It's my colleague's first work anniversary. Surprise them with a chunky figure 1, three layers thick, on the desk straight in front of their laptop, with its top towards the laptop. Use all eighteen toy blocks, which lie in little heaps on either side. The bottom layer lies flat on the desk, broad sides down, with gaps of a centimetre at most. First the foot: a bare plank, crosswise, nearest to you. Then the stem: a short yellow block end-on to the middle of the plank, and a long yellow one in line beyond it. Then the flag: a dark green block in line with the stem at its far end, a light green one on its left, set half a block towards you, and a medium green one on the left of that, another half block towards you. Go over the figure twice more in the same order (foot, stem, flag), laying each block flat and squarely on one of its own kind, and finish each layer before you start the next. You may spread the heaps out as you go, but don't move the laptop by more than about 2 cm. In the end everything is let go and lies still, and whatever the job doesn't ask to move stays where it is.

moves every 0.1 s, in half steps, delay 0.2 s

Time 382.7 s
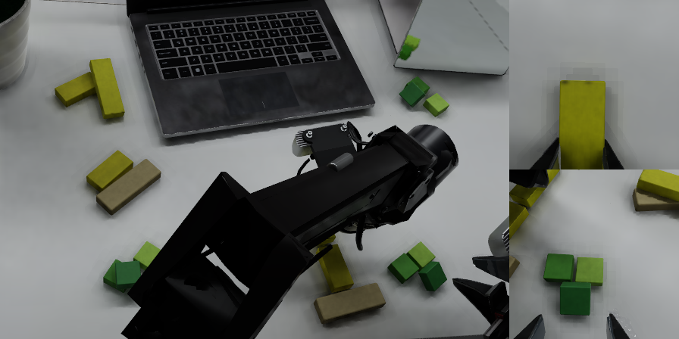C555 R592666331449568553573502568041 L552675352486591539595501532027

R487532517504506500500 L504502500
R495522514
R499518508
R502510504 L502500500500500498516
R502504498 L502500500500500498516
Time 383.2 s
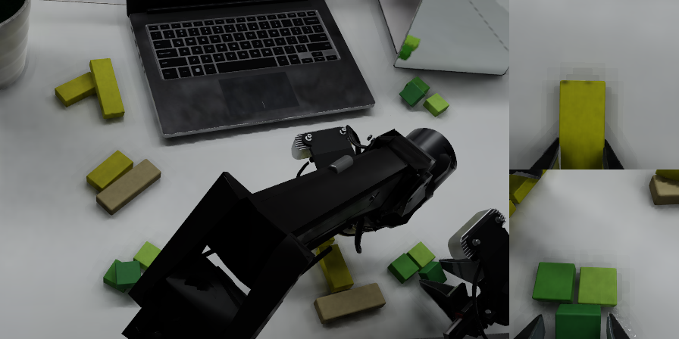C555 R589673334450567555574501567041 L552675352486591539595501532027

R502504496498502500474 L502500500500500498510
R504504496498502500474
R504504496498502500486
R502504496498502500490
R502504496498502500490
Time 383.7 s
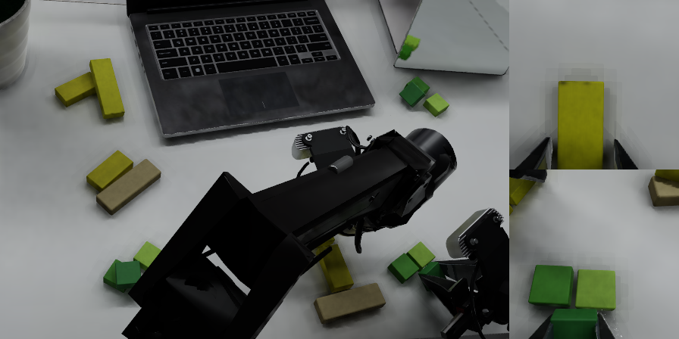C555 R588673334450566555574501567027 L552676352486591539595500532041

R502504498498502498490
R502504498 L500484500
R502504498 L500466500
R502504498 L492450501500498500500
R502504498 L482442501502494500500
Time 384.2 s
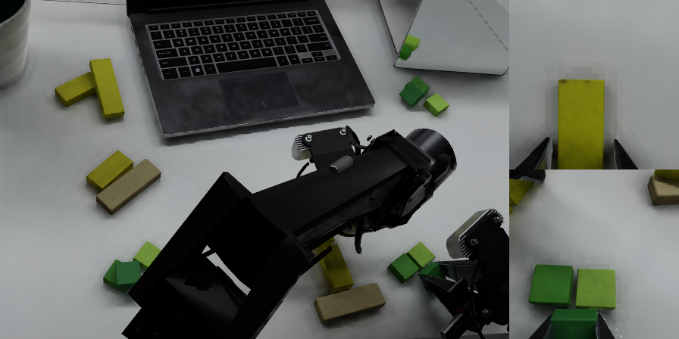C555 R589673334450566555575501567027 L552673352487591539595500532041

R502486498 L442452504500484500531
R502470496 L403464509500476502531
R487458509496502498490 L373474515500468502517
R472456524494504496490 L365478514500466502500
R444466548487514489490 L367482514502464500500
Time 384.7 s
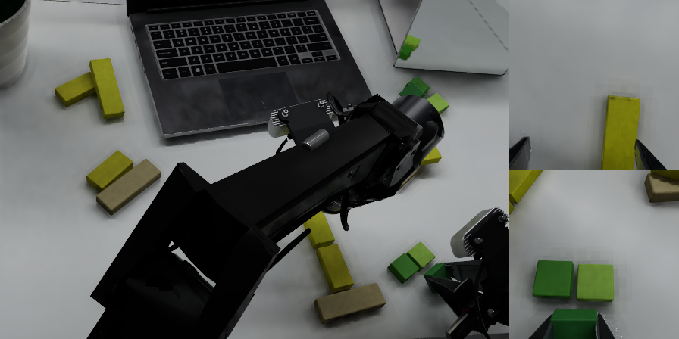C555 R588668335453569554576501565027 L534664353480592535588501547071

R423478566477524484490 L368484516502464500500
R408486577471530482490 L366490516502464500500
R408492579467532480490 L365492514502466502500
R408500577465532479490 L375498513502468500500
R410504576463534481490 L385502511502470500500
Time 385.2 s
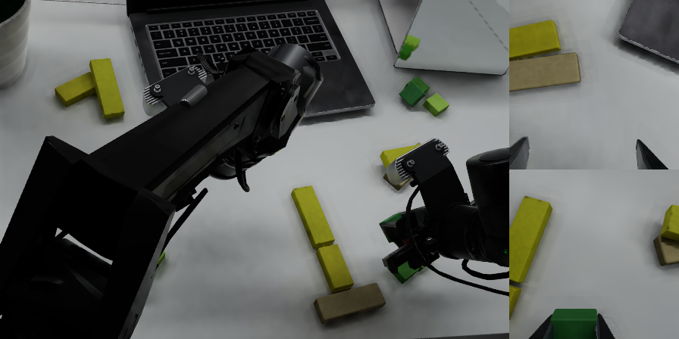C555 R569664350470584546585501553027 L504661356472591529572501569071

R417510566465532483490 L421508508502480500500
R426514557467528485490 L454514505500488500500
R451520534475520490490 L484508503
R475520516484512495490 L496504502
R492508505492506497490
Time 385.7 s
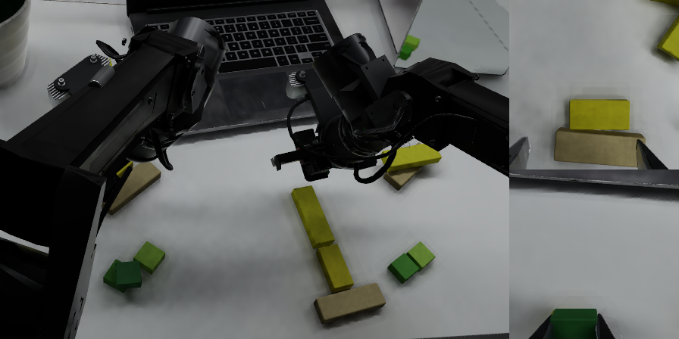C555 R549667367490596527594500534027 L486663358467591525560500580071

R496498504
R496494504
R496494504
R496494504
R496494504
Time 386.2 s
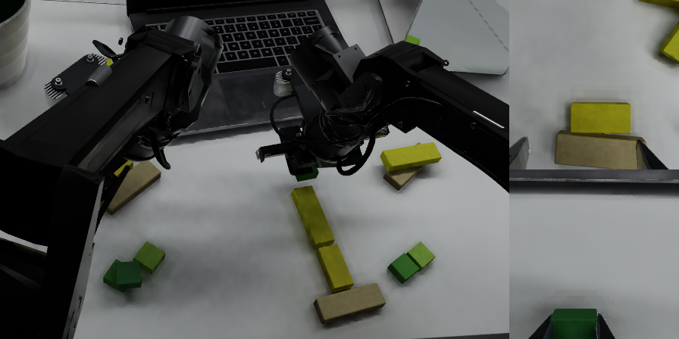C555 R548669368493597524595500531027 L486663358467591525560500580071

R496496504
R496496504
R496496502
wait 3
R498510504
R496522506
R496532504
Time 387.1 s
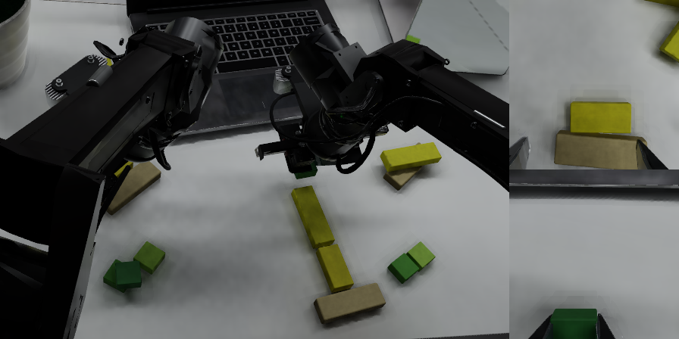C555 R547669368491597525595501531027 L487663358467591525560500580071

R498536500
R500528500 L500510506
R500518500 L501520514
R502514496 L500540522
R505512492 L500554528
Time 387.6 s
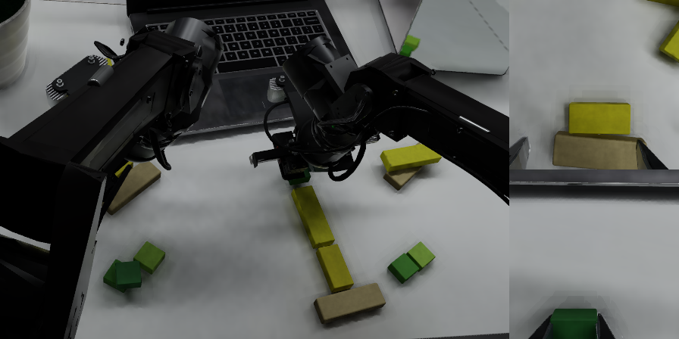C555 R547674369491597525595501531027 L487666359467591524560501580071

R503506492 L497548520
R502504494 L495534512
R502504494 L493520508
R502502494 L494518504
R502504494498500498516 L496512500
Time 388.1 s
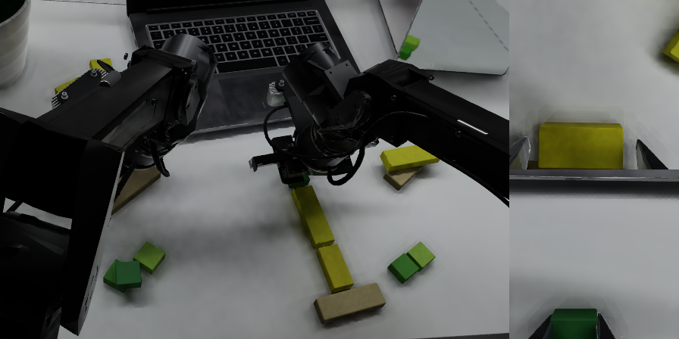C555 R547675369491596525595501531027 L487674363467591525560500580071

R502504494498500498516 L498504500
R502502496498500500511 L498502500500500500473
L498502500500500500473
L498502500500500500485
L498502500500500500490
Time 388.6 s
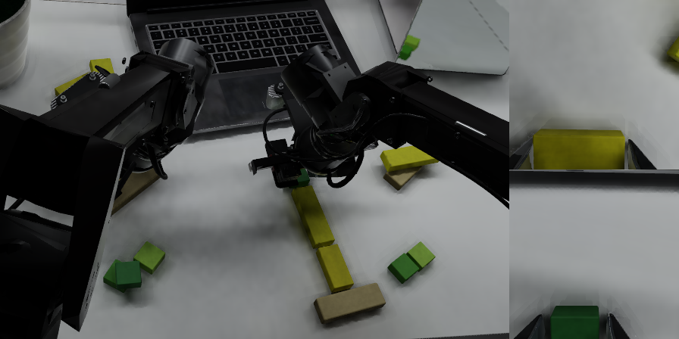C555 R547676368491597524595501531042 L486675363467591525560500580055

L498502498500500500490
L498502498500500500490
R500482500
R500464498
R506450496502492500500
R510446495504486500500
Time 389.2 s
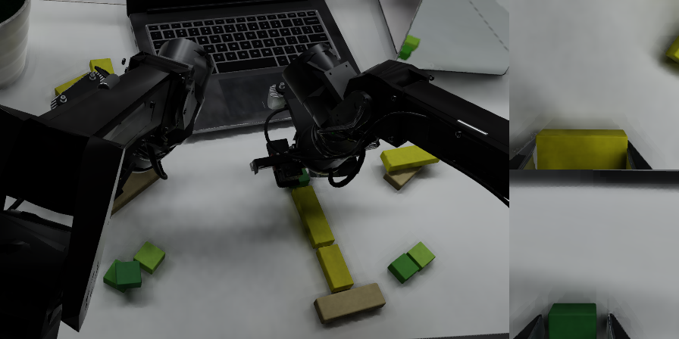C555 R548674367492597523595500531042 L486675363467591525560499580055

R527456486506462500500 L500484498
R542472475506440500500 L500466498
R552480474508424503500 L515436489498492500490
R552480476510416505500 L529412488502484500490
R550482474510412507500 L571426467502460500490
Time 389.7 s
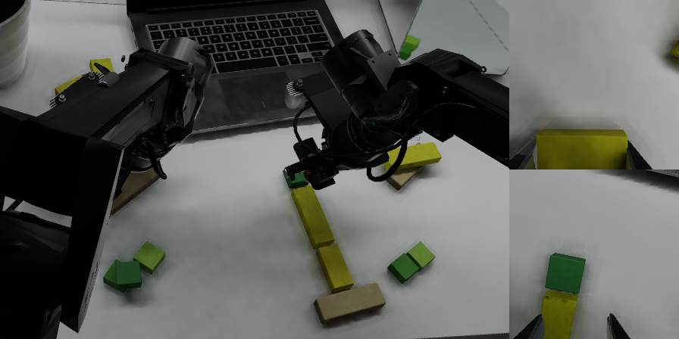C555 R557665361482596520577501564042 L488670362467592523558501581055

R550486470510410507500 L600452447500440500490
R551490468509410509500 L607498438498434502490
R553490466507410509500 L591528439498434502490
R553492462503410508500 L549534462500454502490
R555496458502410506500 L519530481502474502490
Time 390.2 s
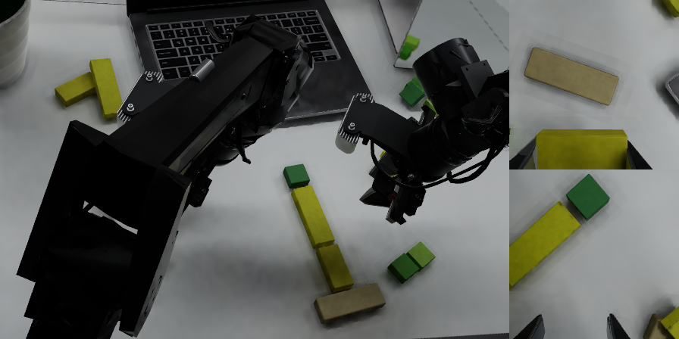C555 R572662355466594506521501598042 L511666352460591509523501597055

R556498454499410508500 L504512496502488500490
R555498456499408508500 L500502500502494500490
R553506458497414508500
R551510456495418508500
R535512466495440508500 L500496500
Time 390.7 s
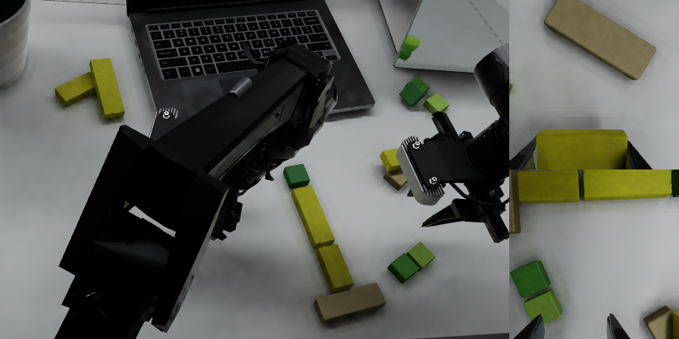C555 R585661347465592485461500592042 L512669351459591506515500599055

R522514476496458506500 L498496500
R509512487498478504500 L498496500
R503506492498490502500
R500504494
R500504494
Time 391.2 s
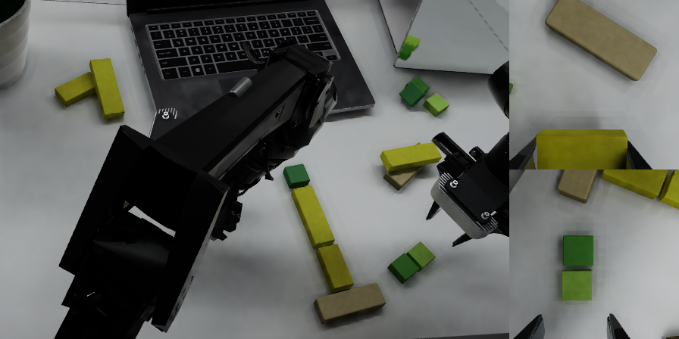C555 R590663344467591474436499577042 L512669351459591506514500599055

R500504494
R500504494
R500504494
R500502494
hold
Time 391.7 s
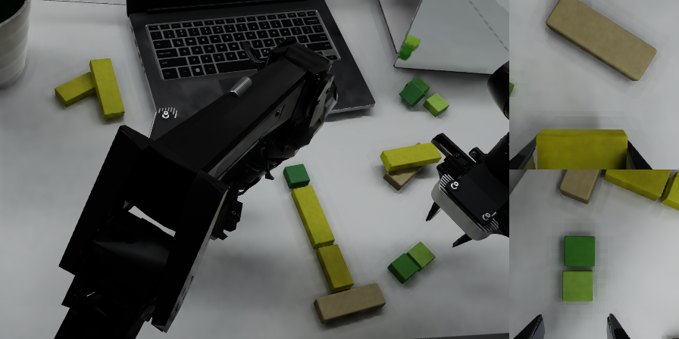C555 R590663343467591473436499576042 L512669351459591506514500599055

hold
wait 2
R492510495 L500510498
R488520493 L498522498500502502490
R483538491 L500528500
R475552488 L502528502
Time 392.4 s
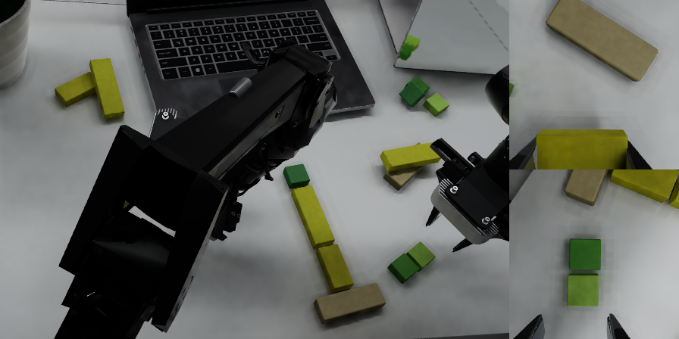C555 R590665342467590472435501576042 L512670350459591505514501599055

R480546495 L502524502
R486532503 L502518502
R492522505 L502514502
R494518504 L500512500
R494510504 L500510500500502500516
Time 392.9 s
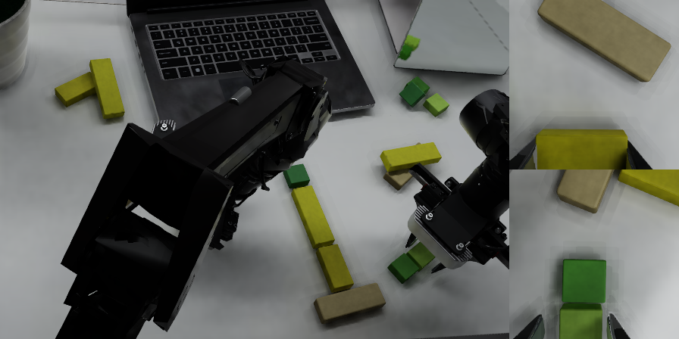C555 R587674339467590472435500576042 L512674351459591506514500599055

R494502502 L500506500500502500516
R496498502500502500474 L500504500500502500510
R496498502500502500474
R496498502500502500486
R498498502500500500491
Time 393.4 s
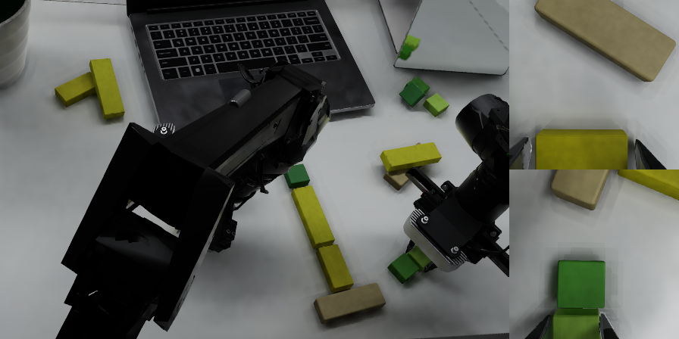C555 R587676339467590472436500576026 L512676350459591506514500599069

R498498502500500500491
R498500502500500500490
L500482500
L500466500
L498452500500506500500
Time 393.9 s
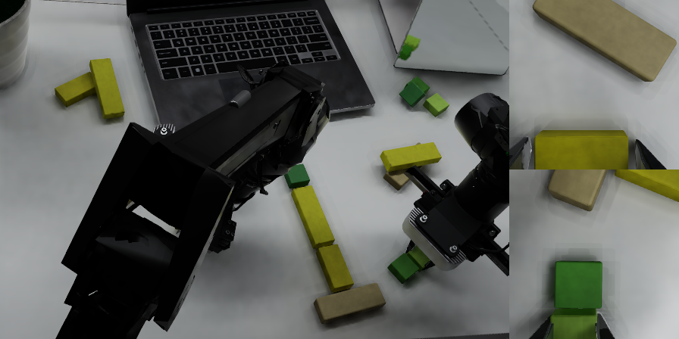C555 R586676339467590472436500577026 L512675350459591506515500599069

L494444500500514500500
R500480500 L486454501500538500476
R502462500 L480466502500556502476
R479454508500506500490 L477478510502572500487
R455452517500512502490 L477482514502578500500
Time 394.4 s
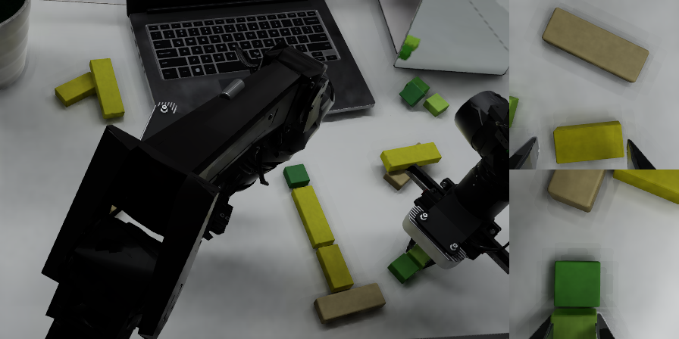C555 R586673340468590472436501577026 L509666350461591513534501594047

R411462533500520502490 L479482516504582500500
R382474545498528502490 L481484517504584500500
R366488552498534500490 L485488517502584498500
R363492556498538500490 L485488517502584498500
R371498559498536500490 L485488515502586498500
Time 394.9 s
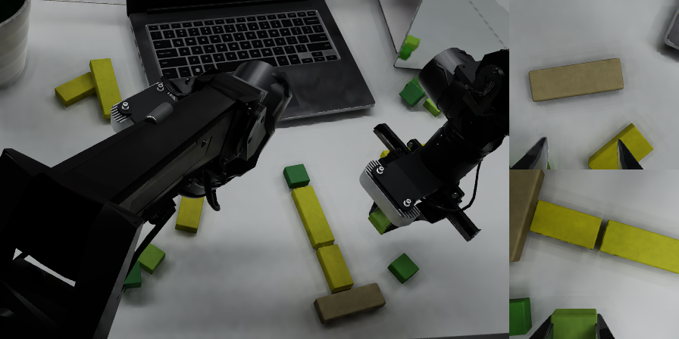C555 R564665349463590478448499585026 L501663350475591533583502556046

R380504555498536500490 L487488515504586498500
R419514536498526500490 L487490513504586498500
R452520522498518498490 L489492513504588498500
R483512517502510498490 L487494511504588498500
R499502512502506498490 L487494509504588498500
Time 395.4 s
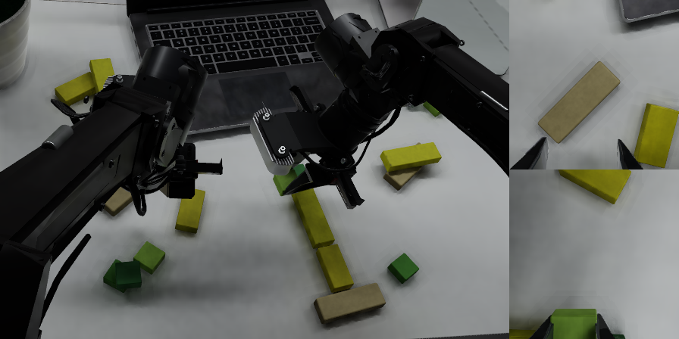C555 R539668358459590485467501594026 L495662352501592540600501495046

R501496510 L489496507504582496500
R501496508 L494500506504578496500
R504500506 L500506504502558496500
R504500506 L504510502502540496500
R501498508 L510504505502522496500
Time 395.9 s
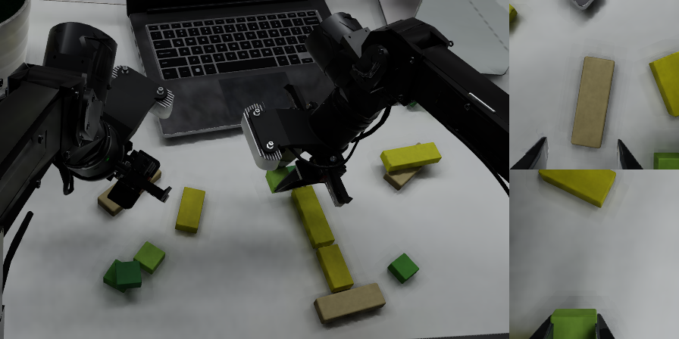C555 R539668359460590485469502595026 L489663352523592533581500442046

R500498506 L510498507502510494500
R500498504 L512494507502504494500
L510494505502502494500
L510496505502502494500
L510496507502502494500
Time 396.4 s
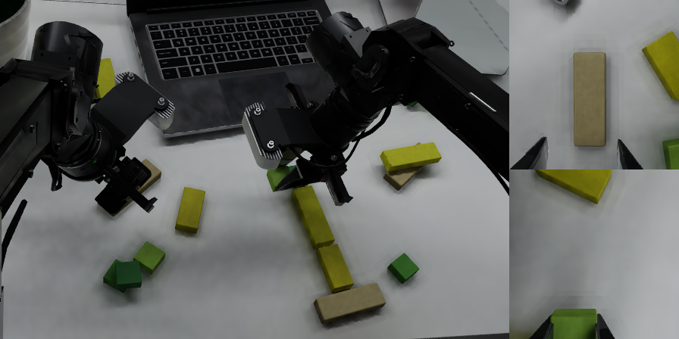C555 R539668360460591486469501595026 L489664352525592531576500435046

L508496507
L504496504
hold
hold
hold
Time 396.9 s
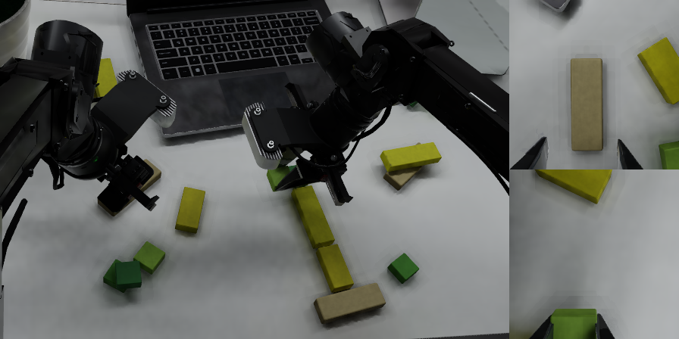C555 R539668360460591486469501595026 L490663353528591531576499435046

hold
R500510502
R498522502
R500532502
R500534500
R500526500
R500518500
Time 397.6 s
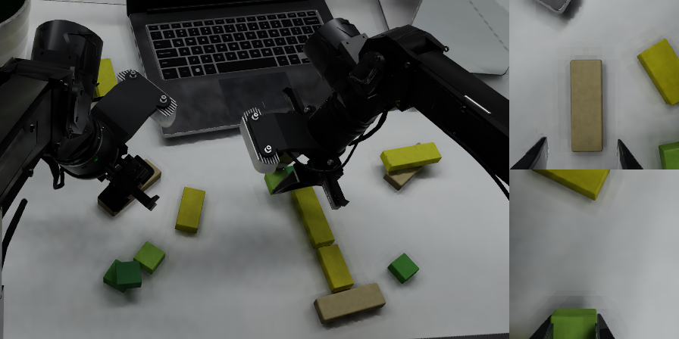C555 R539672360460590487469500595026 L490663353528591531576499435046

R504512500
R508512503
R506508500
R502504500
hold
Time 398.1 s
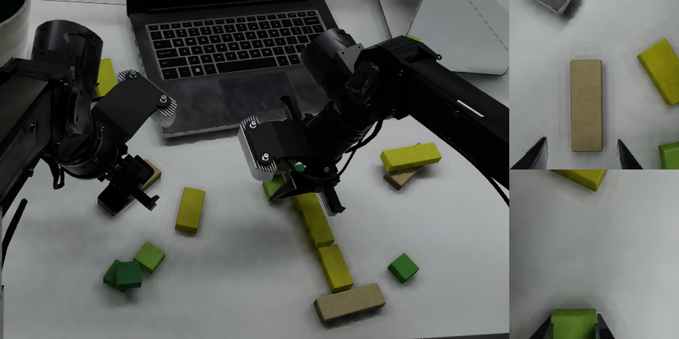C555 R539675361460591487470500595026 L490663353528591531576499435046

hold
R500502498500498500516
R500502498500498500516
R500502498500498500511
hold
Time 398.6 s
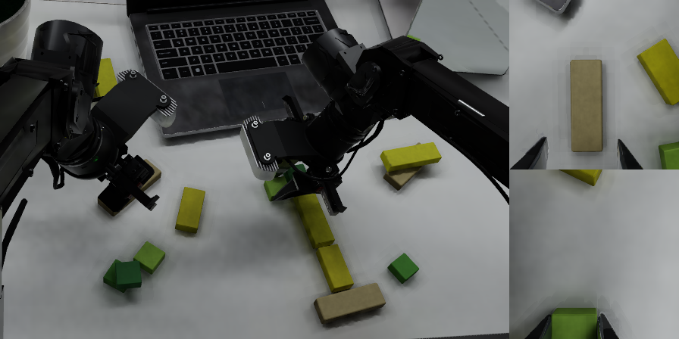C555 R539675361460591487470500595041 L490663353528591531576499435046

hold
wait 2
R500482498
R500464498
R511450493500508500500
R521446486500514500500
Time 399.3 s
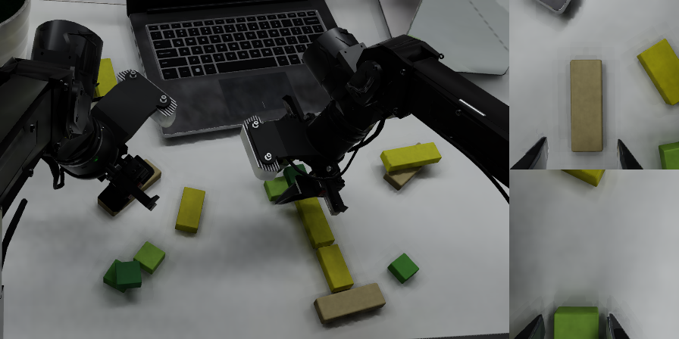C555 R539673361460591487469500595041 L490663353528591531576499435046

R552450470500542502500
R577458460502564502500
R591464461504582502500
R595470461506588504500
R597478457506590504500
